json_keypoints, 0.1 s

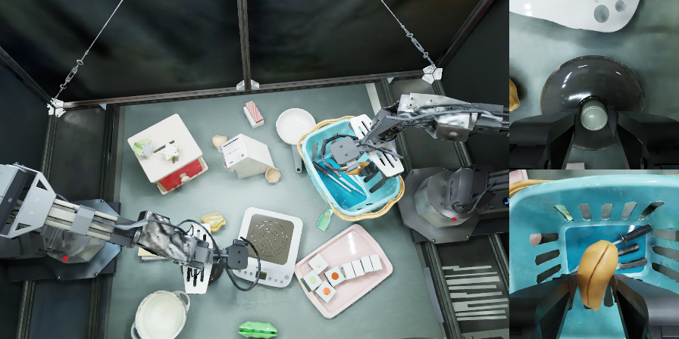R 80 -240 148, -9 17 -98, 95 31 -3, 30. L -92 158 33, 0 -1 -100, -100 10 0, 25. Camera -202 22 878, 38 -2 -93, -9 -100 -2
{"right": {"points": [90.0, -260.7, 265.6, 55.8, -248.0, 148.6, 103.7, -232.5, 147.1]}, "left": {"points": [-92.2, 158.2, 153.5, -114.6, 159.7, 33.5, -69.9, 155.4, 33.5]}}

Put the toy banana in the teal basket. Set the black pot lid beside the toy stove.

{"right": {"points": [92.8, -262.5, 224.8, 64.7, -247.5, 108.0, 94.8, -238.4, 106.2]}, "left": {"points": [-89.3, 162.2, 150.6, -119.2, 164.3, 30.7, -59.7, 159.0, 30.6]}}
